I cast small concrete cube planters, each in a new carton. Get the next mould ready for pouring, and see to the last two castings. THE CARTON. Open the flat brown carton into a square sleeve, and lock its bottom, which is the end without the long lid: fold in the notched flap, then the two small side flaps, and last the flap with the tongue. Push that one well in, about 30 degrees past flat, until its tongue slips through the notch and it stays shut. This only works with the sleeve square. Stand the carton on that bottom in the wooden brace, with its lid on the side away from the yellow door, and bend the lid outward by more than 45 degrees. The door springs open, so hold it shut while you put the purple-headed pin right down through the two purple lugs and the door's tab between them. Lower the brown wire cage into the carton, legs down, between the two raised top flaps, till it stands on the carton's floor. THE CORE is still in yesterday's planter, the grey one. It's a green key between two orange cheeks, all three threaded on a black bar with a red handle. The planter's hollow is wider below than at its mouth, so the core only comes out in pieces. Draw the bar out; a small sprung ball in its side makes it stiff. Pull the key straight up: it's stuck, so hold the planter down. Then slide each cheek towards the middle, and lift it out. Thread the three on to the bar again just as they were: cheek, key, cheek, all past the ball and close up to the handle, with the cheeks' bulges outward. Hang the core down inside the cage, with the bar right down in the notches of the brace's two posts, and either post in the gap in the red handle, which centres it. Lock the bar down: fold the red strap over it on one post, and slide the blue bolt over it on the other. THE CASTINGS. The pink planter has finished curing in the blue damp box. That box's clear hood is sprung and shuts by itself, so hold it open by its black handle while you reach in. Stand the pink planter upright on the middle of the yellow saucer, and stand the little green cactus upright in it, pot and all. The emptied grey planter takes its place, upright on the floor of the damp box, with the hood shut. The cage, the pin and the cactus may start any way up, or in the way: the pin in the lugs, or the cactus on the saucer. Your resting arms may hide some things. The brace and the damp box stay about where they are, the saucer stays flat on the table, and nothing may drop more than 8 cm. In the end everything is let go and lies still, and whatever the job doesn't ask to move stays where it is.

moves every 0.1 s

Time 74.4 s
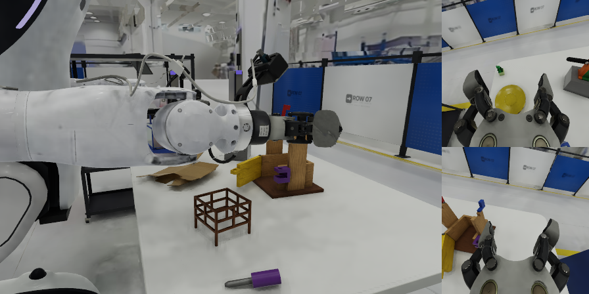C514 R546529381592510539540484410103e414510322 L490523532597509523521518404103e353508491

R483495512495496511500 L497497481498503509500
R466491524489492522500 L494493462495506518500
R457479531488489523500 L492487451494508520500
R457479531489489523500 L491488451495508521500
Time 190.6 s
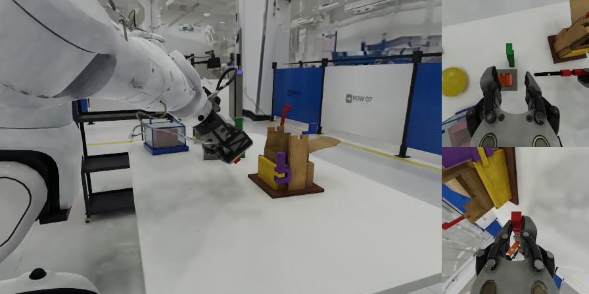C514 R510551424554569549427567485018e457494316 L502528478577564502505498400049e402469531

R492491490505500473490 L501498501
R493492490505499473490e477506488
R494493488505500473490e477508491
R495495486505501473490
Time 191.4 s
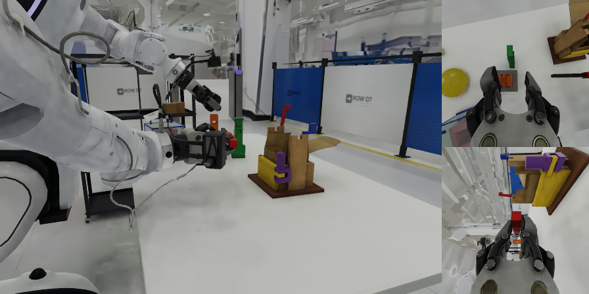C514 R507538416584501554499600499018e445499313 L503527478577564503505498400049e401470531

R500506495499501497490 L499502499
hold
hold
hold
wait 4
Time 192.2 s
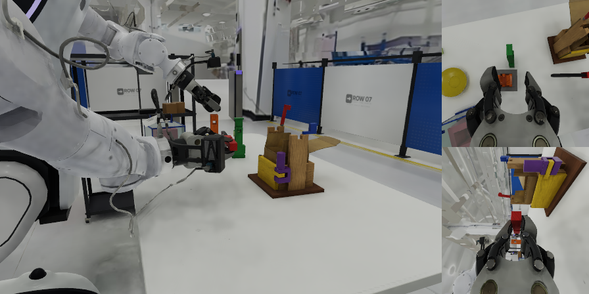C514 R507540415584499553502600499018e445500314 L502527478577564502505498400049e401471531

L499501502500500500486
L498502504500501500486
L497503505500501500476
L497504506500501500484
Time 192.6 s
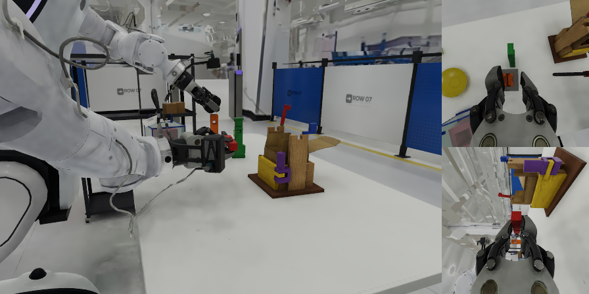C514 R507540415585499553502600499018e445500314 L502528479577564501504498400027e399470532

L498503504500500500490
L499501503
hold
hold
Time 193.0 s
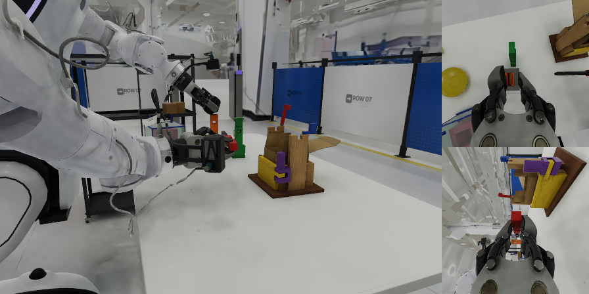C514 R507540415585499553502600499018e445500314 L501529480577564502504498400022e399470532

hold
L500505500
L500508500
L499510500
L499508499e496510497
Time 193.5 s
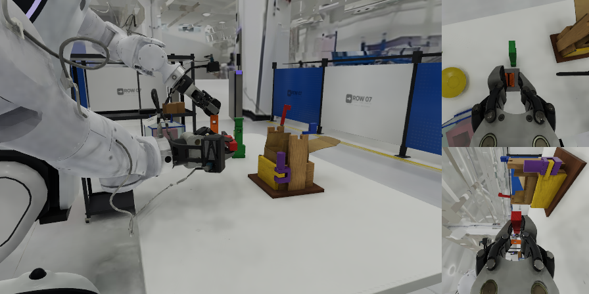C514 R507540415585499553502600499018e445500314 L502531480577563502504498400022e398472531

L499509499e495510497
L499510499
L499510499
L500506500
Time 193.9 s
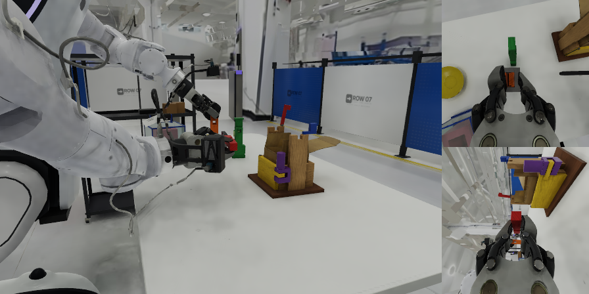C514 R507540415585499553502600499018e445500314 L502534480577564502504498400022e398474531

L499504499500501500479
L499502500500501500479
L499501501500500500489
L499501500500500500493
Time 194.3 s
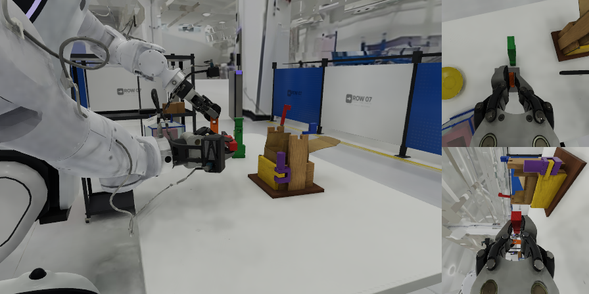C514 R507540415585499553502600499018e445500314 L502534479577564501503498400008e397475531

L499501500500500500493
L499501500500500500493
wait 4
L499501504
L499500508
L499493508
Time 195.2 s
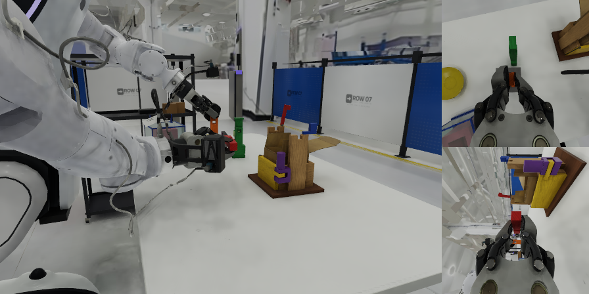C514 R507540415585499553502600499018e445500314 L501534481577564501503498400008e396474531

L499485507
L501475503
L503468502
L506467494
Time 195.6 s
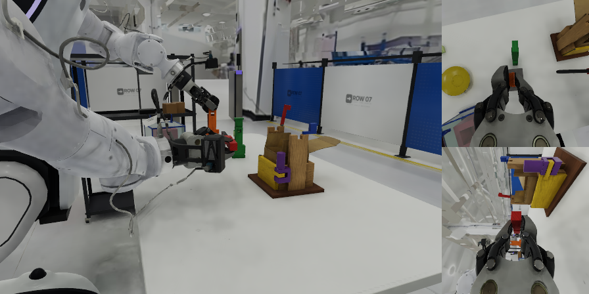C514 R507540415585499553502600499018e445500314 L500528482576565501503497400008e396471533

L506473489e508502497
L508484475e517512490
L508495464
L506500465
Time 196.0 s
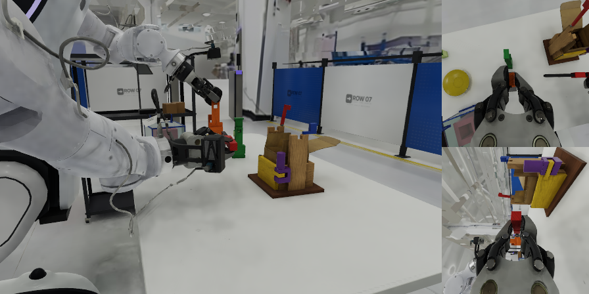C514 R507540415585499553502600499018e445500314 L502521475577563503504499400008e400474529

L505505465498500500493e506548468
L505510465e505548463
L501512470
L500516480
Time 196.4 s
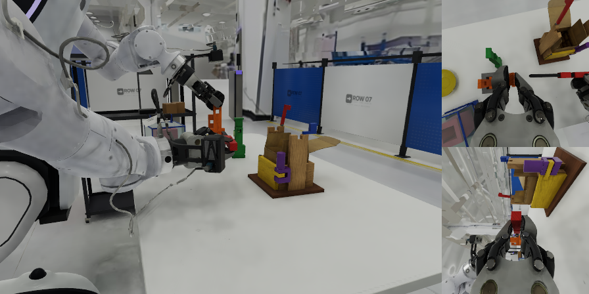C514 R507540415585499553502600499018e445500314 L504524462577563502504498400008e402491518

L502518491
L501520492e490523481
L500517493e487524480
L498516494
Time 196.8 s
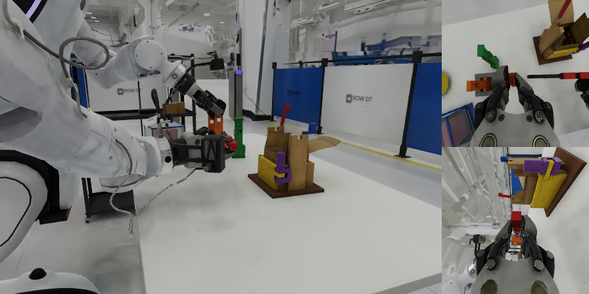C514 R507540415585499553502600499018e445500314 L505531460577563502504498400008e399497512

L499514496
L501508498e491514486
L501507498e489516483
L499509496
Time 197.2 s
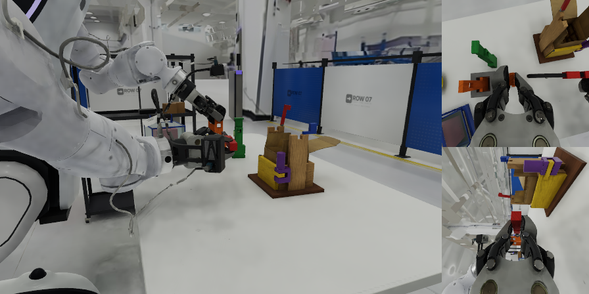C514 R507540415585499553502600499018e445500314 L505534459577563502504498400008e396502508

L499509497
L501506498
L501504499e493509488
Le494508489
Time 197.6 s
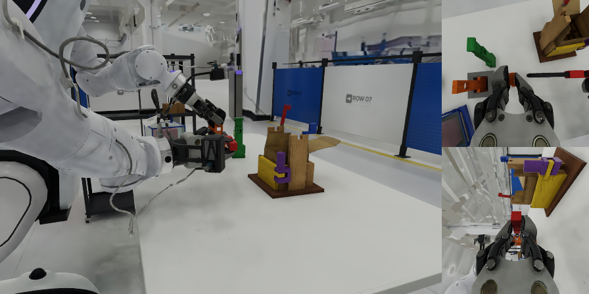C514 R507540415585499553502600499018e445500314 L505536459577563502504498400008e394504505

L499501499
hold
hold
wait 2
R497501505501500501490 L501500500497500500493
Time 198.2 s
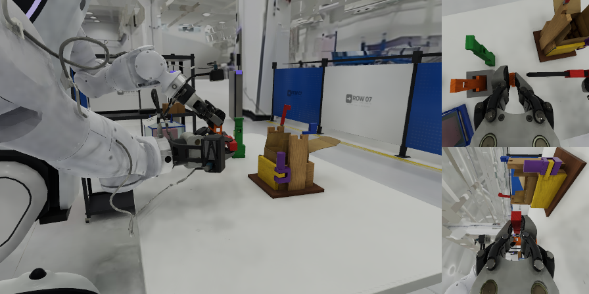C514 R507540415585499553502600499018e445500314 L505537459577564501504497400008e393505504

R494502510 L500500501495500501493
R495502508501500501490 L499501502496500501493
R496502506501500502490 Le493507491
R496502506 Le493508489
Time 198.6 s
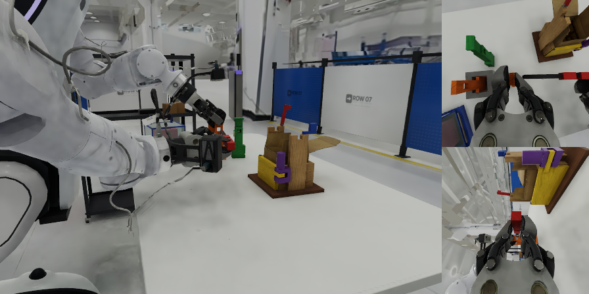C514 R506540418585500553500600500018e444502316 L505536459577564499504493400008e391506503

R494501508 L499502498
R495501507501500501490 L499501498
R496502506
R497502506 Le497505492
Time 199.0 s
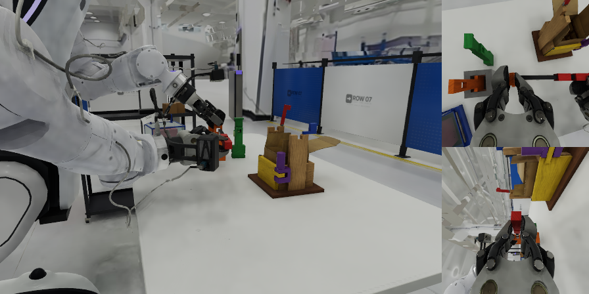C514 R505540421585500553499600501018e444503318 L505537459577564498504493400008e390507501

R497502505 Le496506490
R498501503 L499501498
hold
hold
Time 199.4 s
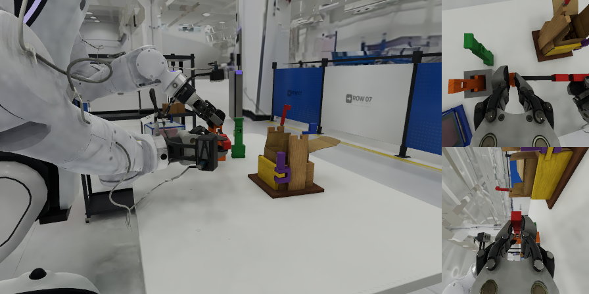C514 R504541422585500553499600501018e443504319 L505537459577564498504493400008e389508499

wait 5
R499499502
R498499505501501499490
R498499509
R498501510
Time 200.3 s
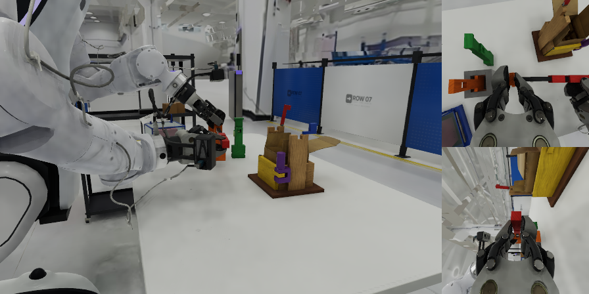C514 R503540425585499552500600502018e443505321 L505537459577564498504493400008e389508499

R499501511
R499500512
R498500515
R498500518
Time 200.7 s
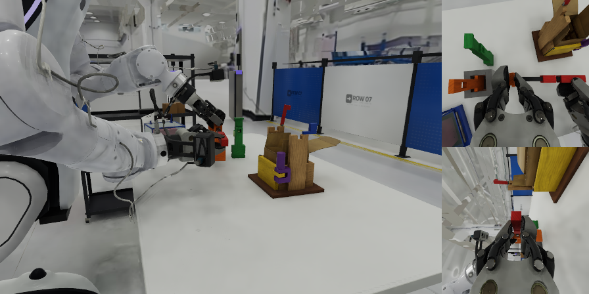C514 R503540430585499552500600502018e443508325 L505537459577564498504493400008e389508499

R497500520
R498500519
R498500519
R497500519
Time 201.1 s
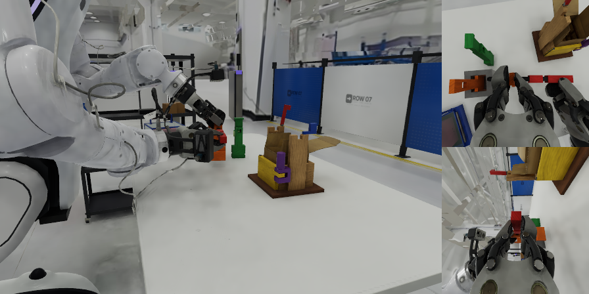C514 R502540438585499552500600502018e442510331 L505537459577564498504493400008e389508499

R498500512
R499500509e494504507
R499500509e494504508
R499501509
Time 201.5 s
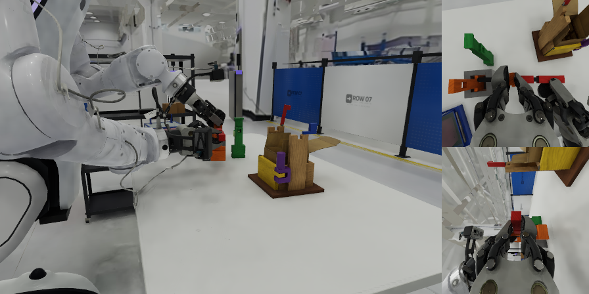C514 R501540442585499552500600502018e441512335 L505537459577564498504493400008e389508499

R500501507
R500500505
R500500505
R500500507
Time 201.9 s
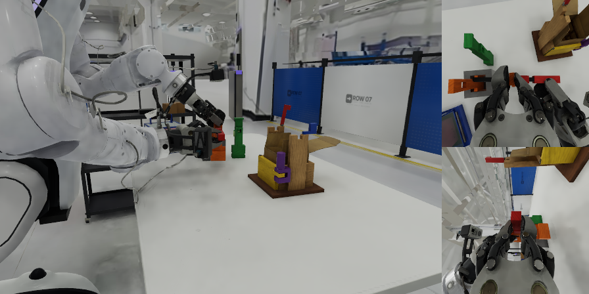C514 R501540444585499552500600502018e441512337 L505537459577564498504493400008e389508499

R500500507
R500500504
R499500502
L500500498
L500500498
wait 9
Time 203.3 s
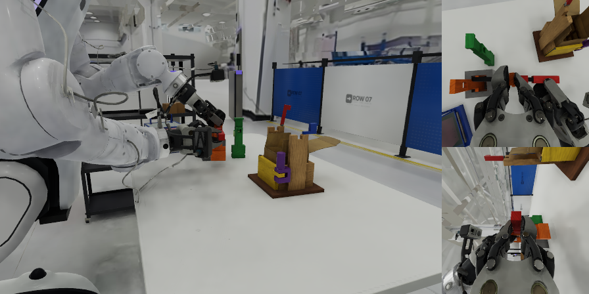C514 R501540445586499552500600502018e441513338 L505537460577564499504493400008e389508499

L500499498500500500514
L500499498500500500511
L500499499500500500508
L501500502
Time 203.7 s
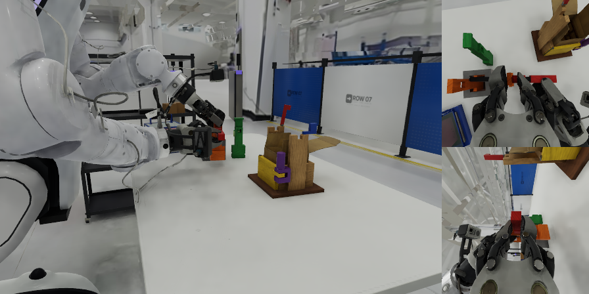C514 R501540446585499552500600502018e441513339 L505537459577564498504493400018e389508499

L501500502
L501500502
L501500502
L501500502
L500500502
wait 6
L501487503
L501474504
L509477518501500499511
L515489531503500499511
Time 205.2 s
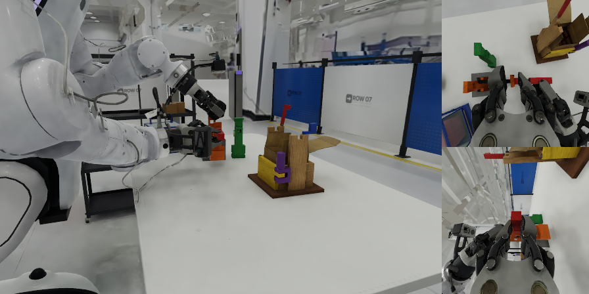C514 R501540446585499552500600502018e441513338 L506530462576565498503493400024e391507501

L514498535503499500508e499497505
R503500490 L514500535503498499513e499498503
R505500481 L513503535502498500512
R507501475500499500490 L513505536502499500508
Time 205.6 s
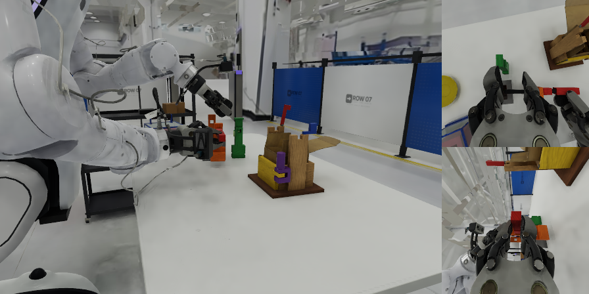C514 R502540441585499553500600502018e441512334 L512530475577564501504497400039e391505504

R505500484 L510501526
R506499479 L503501512
R507499471501499500490 L501500502
R507501477
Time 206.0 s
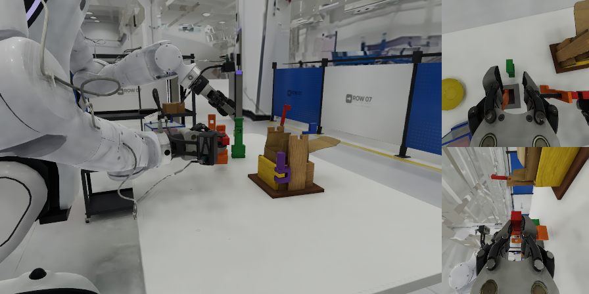C514 R504541432584499554500600503018e442508326 L514531479577563502504498400040e391505505

R505500480500499499490
R504498479
R507501475e496491480
R504499488e495496489
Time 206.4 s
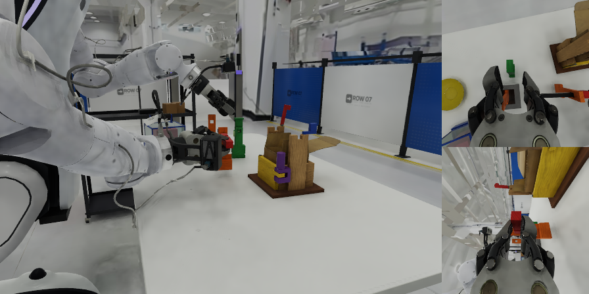C514 R505541425584498555500600503018e442505320 L514531480577563502505498400040e391505505

R504499489
R503499489500499500490
R504500487
R503499490
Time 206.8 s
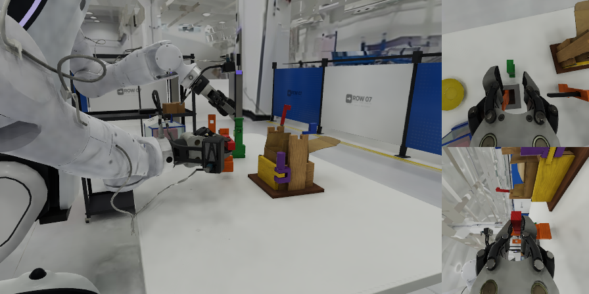C514 R506541420583499556500600503018e442503317 L514531480577563502505498400040e391505505

R503499492
R503499492
R503500492
R503500492
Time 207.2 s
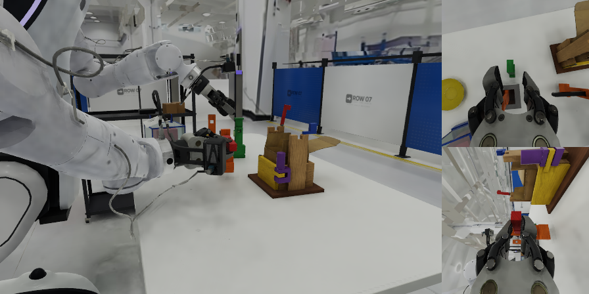C514 R507540418583498556500600503018e442502315 L514531480577563502505498400040e391505505

R502500494
R501499497
hold
hold
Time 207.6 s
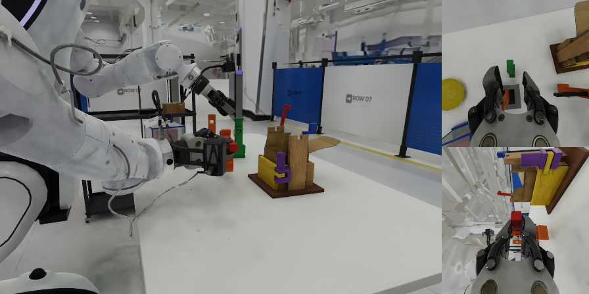C514 R507540417583498556500600503018e442501314 L514531480577563502505498400040e391505505

hold
hold
hold
hold
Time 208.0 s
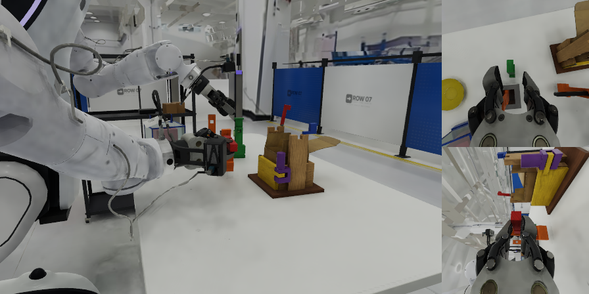C514 R507540417583498556500600503018e442501314 L514531480577563502505498400040e391505505

hold
hold
hold
hold
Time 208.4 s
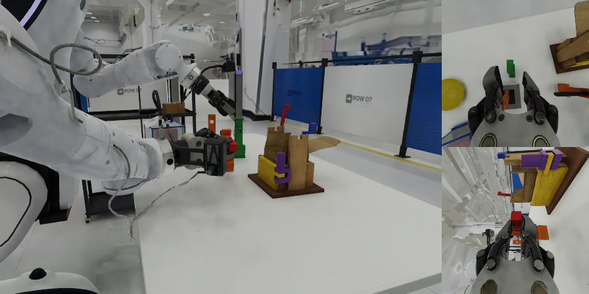C514 R507540417583498555500600503018e442501314 L514531480577563502505498400040e391505505

hold
hold
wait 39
L505506502
L509510503
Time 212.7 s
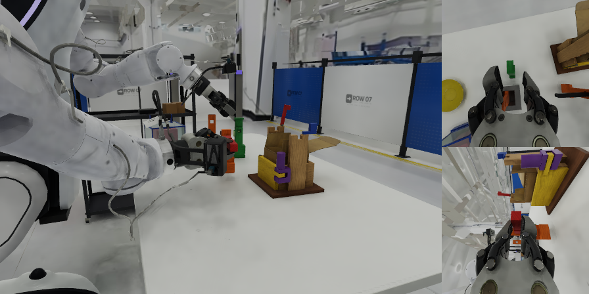C514 R507540417583498555500600503018e442501314 L515532480577564502504498400040e392505505

L509510504
L507507502
L506506501
L506505501
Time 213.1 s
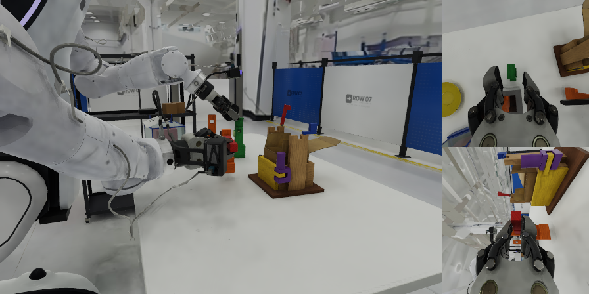C514 R507540417583498555500600503018e442501314 L517535481577564502505498400040e393505504

L506504500
L506504500
L506504500
L505504500
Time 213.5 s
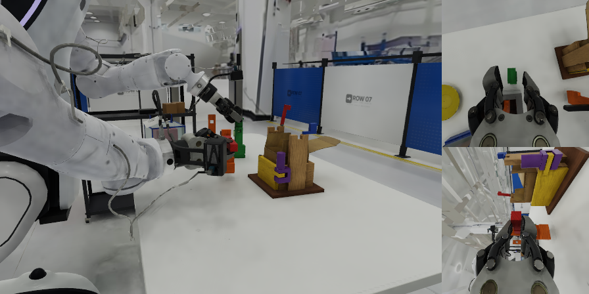C514 R507540417583498555500600503018e442501314 L520537482577564502505498400040e395505503

L502502499500500500460
L501500498500500500460
L500500499500500500473
L500500499500500500486
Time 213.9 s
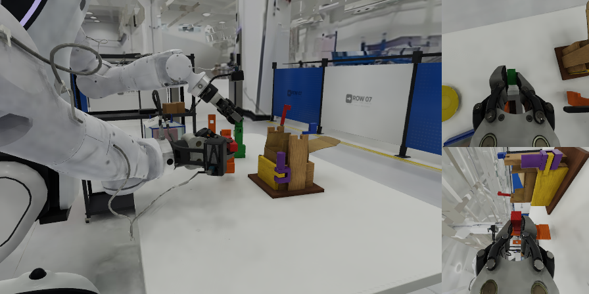C514 R507540417583498555500600503018e442501314 L520537482577564502505498400015e395505502

L500500500501500500486
L500500500501500500486
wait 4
L500490495
L500480491
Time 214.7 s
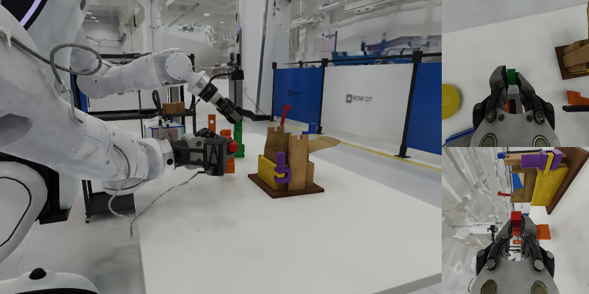C514 R507540417583498555500600503018e442501314 L520535481576564503505499400015e396505502

L502482477
L503492467
L501499468
L496499470
